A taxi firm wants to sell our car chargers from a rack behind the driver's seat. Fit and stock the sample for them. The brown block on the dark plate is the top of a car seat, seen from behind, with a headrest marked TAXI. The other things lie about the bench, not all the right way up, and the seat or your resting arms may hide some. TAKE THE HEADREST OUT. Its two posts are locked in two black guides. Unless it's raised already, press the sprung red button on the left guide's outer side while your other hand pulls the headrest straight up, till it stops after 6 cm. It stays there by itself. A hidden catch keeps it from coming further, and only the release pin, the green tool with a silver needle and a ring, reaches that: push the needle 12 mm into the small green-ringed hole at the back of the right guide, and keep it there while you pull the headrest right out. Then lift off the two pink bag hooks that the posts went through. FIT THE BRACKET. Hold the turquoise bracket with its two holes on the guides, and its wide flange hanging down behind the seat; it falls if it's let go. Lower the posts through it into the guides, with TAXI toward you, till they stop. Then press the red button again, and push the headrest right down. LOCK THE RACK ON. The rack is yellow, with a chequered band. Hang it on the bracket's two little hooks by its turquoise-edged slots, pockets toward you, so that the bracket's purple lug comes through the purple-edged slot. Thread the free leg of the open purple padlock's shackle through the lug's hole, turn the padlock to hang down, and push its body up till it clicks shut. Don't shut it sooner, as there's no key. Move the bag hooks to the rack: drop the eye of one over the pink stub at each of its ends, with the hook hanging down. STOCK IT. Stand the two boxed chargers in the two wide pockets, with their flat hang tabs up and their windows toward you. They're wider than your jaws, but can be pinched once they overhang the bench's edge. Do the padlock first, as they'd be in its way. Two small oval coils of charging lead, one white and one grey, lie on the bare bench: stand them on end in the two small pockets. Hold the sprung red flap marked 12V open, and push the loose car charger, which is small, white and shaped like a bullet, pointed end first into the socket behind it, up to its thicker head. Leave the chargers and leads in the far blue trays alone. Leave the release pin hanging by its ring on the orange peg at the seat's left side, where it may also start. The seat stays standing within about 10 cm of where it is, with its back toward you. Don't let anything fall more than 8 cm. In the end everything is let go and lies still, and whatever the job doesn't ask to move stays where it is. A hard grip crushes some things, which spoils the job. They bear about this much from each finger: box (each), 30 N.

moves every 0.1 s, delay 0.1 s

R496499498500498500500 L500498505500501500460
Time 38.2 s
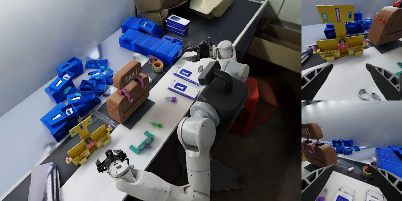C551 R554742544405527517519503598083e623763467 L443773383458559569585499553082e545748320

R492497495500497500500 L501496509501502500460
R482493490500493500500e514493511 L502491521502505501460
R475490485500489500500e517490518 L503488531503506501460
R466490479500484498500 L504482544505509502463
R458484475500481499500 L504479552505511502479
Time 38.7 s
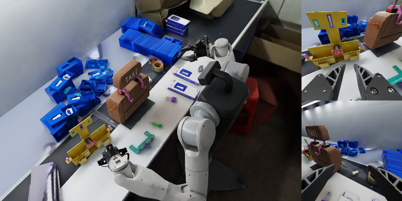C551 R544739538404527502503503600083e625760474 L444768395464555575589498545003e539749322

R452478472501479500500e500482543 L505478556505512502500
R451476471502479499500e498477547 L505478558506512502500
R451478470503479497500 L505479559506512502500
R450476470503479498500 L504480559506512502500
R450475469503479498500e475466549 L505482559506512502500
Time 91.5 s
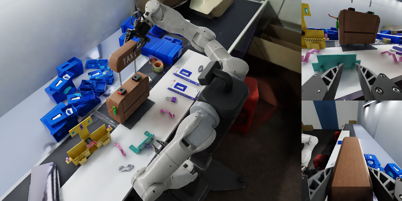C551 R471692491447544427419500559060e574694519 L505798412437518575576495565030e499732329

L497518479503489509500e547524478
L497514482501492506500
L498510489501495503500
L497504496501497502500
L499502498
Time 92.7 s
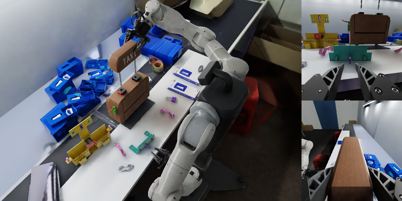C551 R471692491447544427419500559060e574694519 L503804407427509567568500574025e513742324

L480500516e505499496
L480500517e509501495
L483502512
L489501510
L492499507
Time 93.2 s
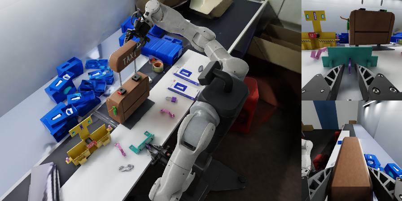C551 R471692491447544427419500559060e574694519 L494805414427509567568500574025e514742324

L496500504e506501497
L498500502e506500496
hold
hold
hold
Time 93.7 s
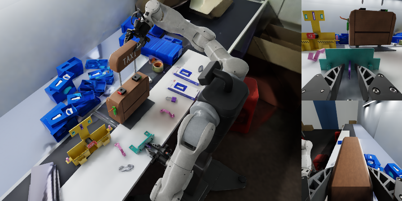C551 R471692491447544427419500559060e574694519 L493805415427508568568500573025e515743324

L500500500500500500476
L500500500500500500476
L500500500500500500489
hold
hold
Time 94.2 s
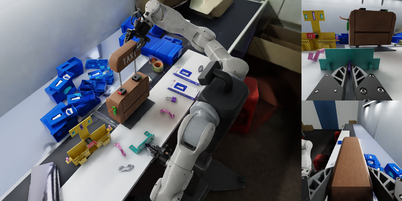C551 R471692491447544427419500559060e574694519 L493805415427508568568500573004e515742323

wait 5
L500494499
L500488499
L499475500
L499465501
L485456501503502503497e495473482
L471451501504503505497e492466482
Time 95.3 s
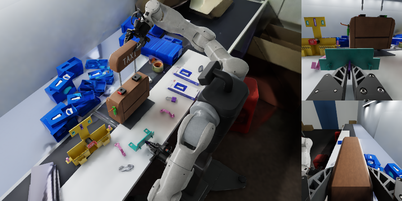C551 R471692491447544427419500559060e574694519 L491792415428507569569501572004e511734319

L460449500503503508497
L457447503504505510497
L453447505503505513497
L452448506502504514497
L451450507501503514497
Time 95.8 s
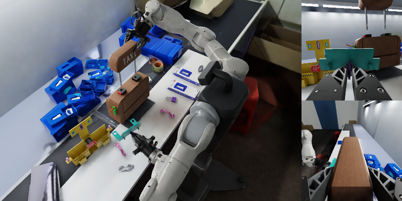C551 R471692491447544427419500559060e574694519 L468767415433491574573511568004e505717314

L451450508500503515497
L451450509499503517497
L450451510498502518497
L449452511497500519497
L449451512496499520497
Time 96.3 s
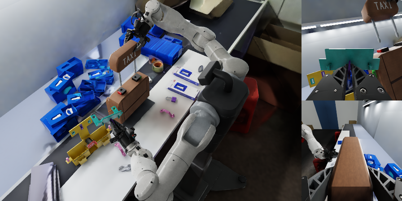C551 R471692491447544427419500559060e574694519 L443743420441475577569535564004e501709315

L450452514495498522497
L450452515494498523497
L451453517493496524497
L450452518492494526497e490534522
L454454521491493528497e487536529
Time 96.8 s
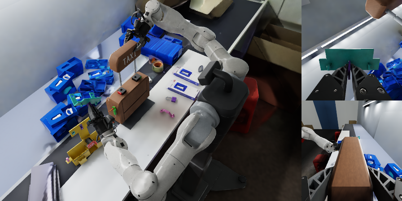C551 R471692491447544427419500559060e574694519 L419719431452463579544568559004e496717323

L454458518491490529497
L462461521489489529497
L467464521489488528497
L477471522488488527497
L483477522488488527497
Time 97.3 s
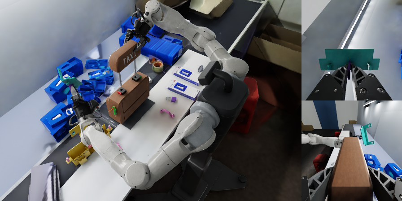C551 R471692491447544427419500559060e574694519 L401702443458456580491589544004e488727339

L492482522488487527497
L498486522487486526497
L508492522486487525497
L514494521486486525497e499501504
L525501521485486524497e503503496
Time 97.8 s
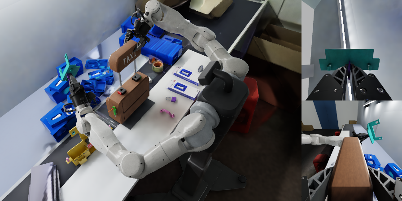C551 R471692491447544427419500559060e574694519 L402698455459457581440579511004e484725346

L532505520485486522497
L543513518483485522497
L551518517483484521497
L556522514484487517497
L558522512485488514497
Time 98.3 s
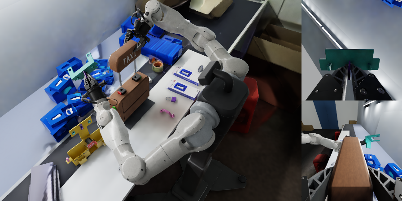C551 R471692491447544427419500559060e574694519 L422706464450465580417547469004e486725341

L556523508486488512497
L557524507488490509497
L556526504488490507497
R497500502 L563528506488492506497
R496501504 L568529506489493504497e510527510
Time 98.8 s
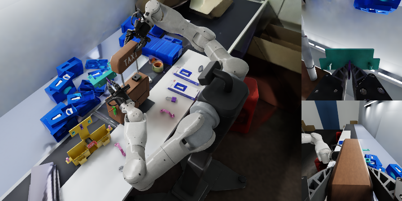C551 R471692490448544427419501558061e574694519 L449721465437475574422520441004e489729340

L564529502489491504497e513534514
R496500505501502501460 L567532502490492502497
R496500506501503501460 L565534501491492500497
R496500506501503501460 L557531500492493499497
R497499505501502501460 L550531499492494498497
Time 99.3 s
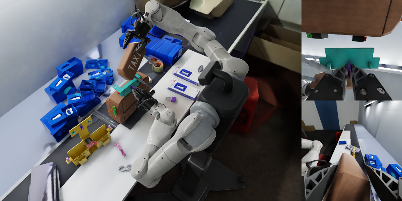C551 R471692491447544427419500559061e574694519 L480737465426486565434504425004e497745349

R500500500500500500460 L536522499495494498497e534533514
R501501499500500500460 L529520501496495498497e536530510
R501502498500500500470 L514514502498495499497
R501502499500500499484e500500500 L503506502e506506507
L501505502499498500497
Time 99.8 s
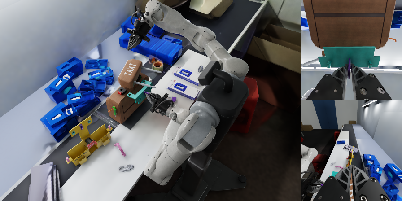C551 R471692491447544428420500559000e574694519 L493746466420492560440500420004e508757356

L492503508
L482502514
L474498516
L473498517e504504508
L479497513e508505505
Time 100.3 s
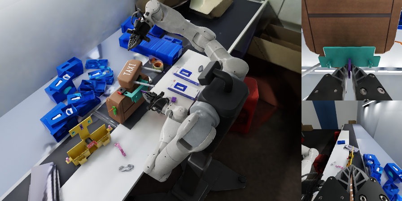C551 R471692491447544428420500559000e574694519 L485748473420492560440500420004e508757360

L484499507
L492499502
L494499500
L495499499
L495499499
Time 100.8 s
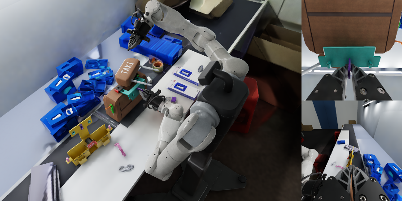C551 R471692491447544428420500559000e574694519 L482748475420492560440500420004e509758361

L495499499
L495499499
L496498499
L496498499
L495499499
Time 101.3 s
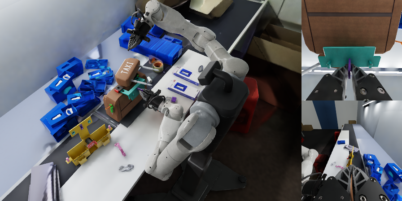C551 R471692491447544428420500559000e575695519 L482748475420492560440500420004e509758361

R503501503498500500540 L495499499
R505503505496501499540 L496498499
R513507513491504497540 L496498499
R519510519488505495540 L495499499
R523516527482507492533 L495499499
R526519529477509490518 L496498499
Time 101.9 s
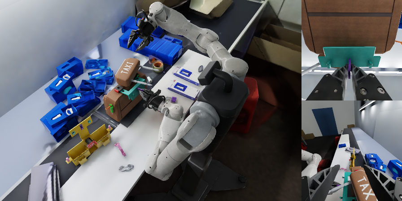C551 R478695497445533423424518562073e582700521 L482748475420492560440500420004e509758361

R523523533476511487505 L496498499
R520523531475510486500 L495499499
R515524530475510486500 L495499499
R512526530475511486500e521513500 L496498499
R508526528475511485500e518511500 L496498499
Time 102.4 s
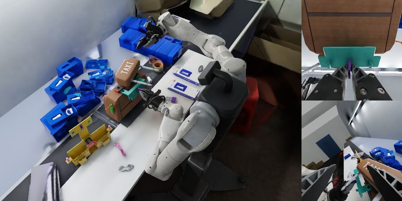C551 R487705512436511424444562555078e593710522 L482748475420492560440500420004e509758361

R506530527476511484500 L495499499
R503532525476510484500 L495499499
R501533524476510484500 L496498499
R497534521477510484500 L496498499
R496539519479509483500 L495499499
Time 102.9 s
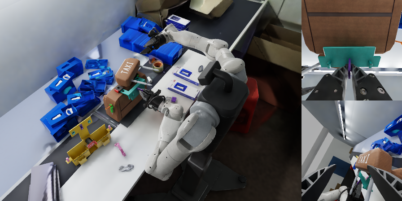C551 R487720523425498434475593526078e598714522 L482748475420492560440500420004e509758361

R494539515484508484500 L495499499
R493538512486507485500 L496498499
R494531509489505489500 L496498499
R494528506493503491500 L495499499
R495517504495503494500 L495499499
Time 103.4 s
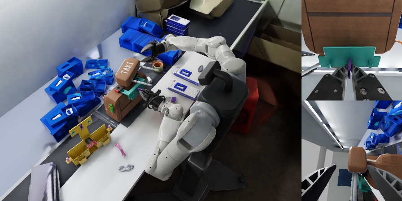C551 R484736529418500443498600502078e597711523 L482748475420492560440500420004e509758361

R497511503497502496500 L496498499
R499504502 L496498499
R500502501 L495499499
L495499499
L496498499
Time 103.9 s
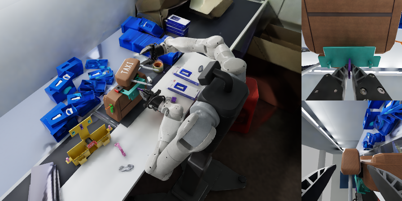C551 R483739529417501445502600499078e595711523 L482748475420492560440500420004e509758361

L496498499
L495499499
L495499499
L496498499
R499500500 L496498499
R498500499 L495499499
R497501498 L495499499
R496500496 L496498499
R496500496 L496498499
R496500496e495493501 L495499499
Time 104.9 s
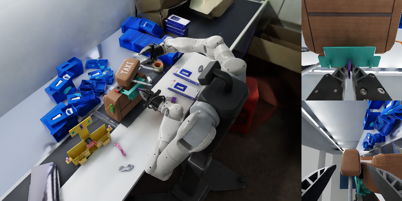C551 R482739529416501445502600500078e594710523 L482748475420492560440500420004e509758361

R495499496e494492501 L495499499
R496500495 L496498499
R496500496 L496498499
R496500496 L495499499
R496500496 L495499499
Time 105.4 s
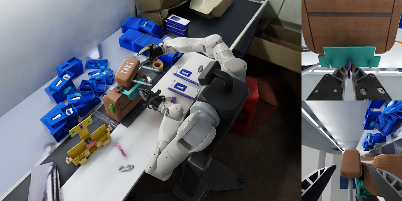C551 R480739527417501445502600499078e593709523 L482748475420492560440500420004e509758361

R496500497 L496498499
R496500496 L496498499
R496499496e495493500 L495499499
R496499497e494492500 L495499499
R496500495 L496498499
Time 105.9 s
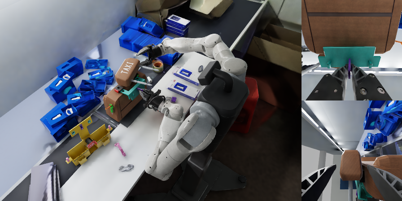C551 R478739526416501445502600499078e591708523 L482748475420492560440500420004e509758361

R496500496 L496498499
R496500496 L495499499
R495500496 L495499499
R495500496 L496498499
R496500497 L496498499
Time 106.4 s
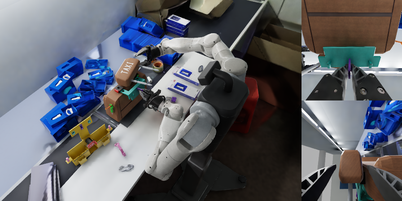C551 R476739525417501445502600499078e590707523 L482748475420492560440500420004e509758361

R497500497 L495499499
R496500497e495493500 L495499499
R496499496e494493500 L496498499
R496500496 L496498499
R496500496 L495499499
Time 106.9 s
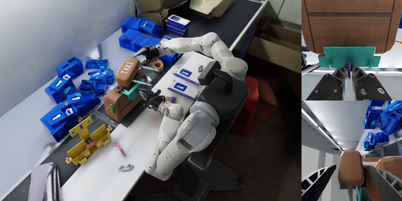C551 R475739524416501445502600500078e588705522 L482748475420492560440500420004e509758361

R496500495 L495499499
R496500496 L496498499
R496500496 L496498499
R496500497 L495499499
R496500497 L495499499
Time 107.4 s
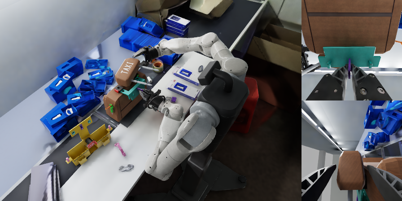C551 R473739522417501445502600499078e587705522 L482748475420492560440500420004e509758361

R496500497 L496498499
R496500497e494494499 L496498499
R495500497e494494499 L496499499
R496500496 L495499499
R496499497 L495498499
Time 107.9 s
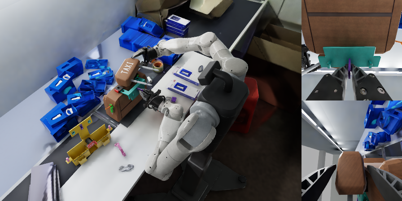C551 R471739521416501445502600500078e585704522 L482748475420492560440500420004e509758361

R496499496 L496498499
R496500496 L496499499
R496500497 L495499499
R496500496 L496498499
R496500497 L496498499
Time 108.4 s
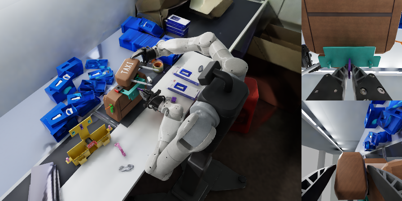C551 R469739520416501445502600500078e584704522 L482748475420492560440500420004e509758361

R496500496 L495499499
R496500496 L496499499
R496500497 L496498499
R496500497 L495498499
R496500497 L495499499
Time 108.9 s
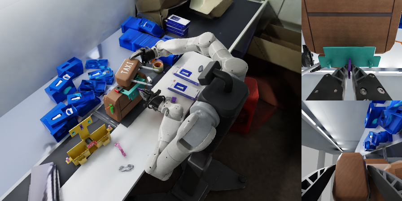C551 R468739519417501445502600500078e583704521 L482748475420492560440500420004e509758361

R496500497 L496499499
R496500496 L496498499
R496500496 L495498499
R496500496 L495499499
R495499496 L496499499
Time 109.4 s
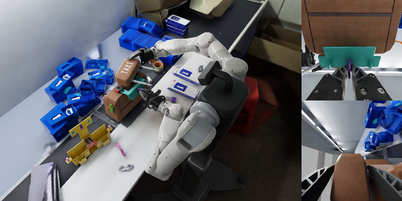C551 R466739518417501445502600500078e581704521 L482748475420492560440500420004e509758361

R495500496 L496498499
R496500497 L495498499
R497500497499500500500 L495499499
R496500497 L496499499
R496500496 L496498499
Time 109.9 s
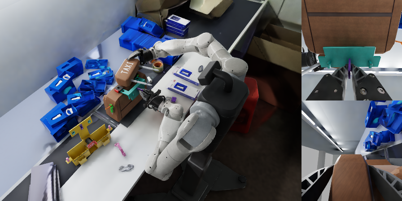C551 R464739516417501445502600499078e580704521 L482748475420492560440500420004e509758361

R496500496 L495498499
R496500497 L496499499
R497499497 L496499499
L495498499
L496498499
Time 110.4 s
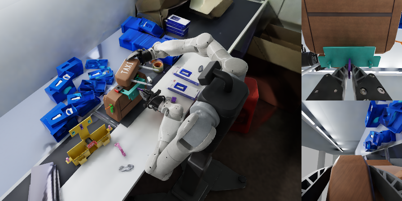C551 R463739515417501445502600499078e579705520 L482748475420492560440500420004e509758361

L496499499
L495499499
L496498499
L496498499
L495499499
R500500500500500500460 L496499499
R500500500500500500460 L496498499
R500500500500500500460 L495498499
R500500500500500500460 L496499499
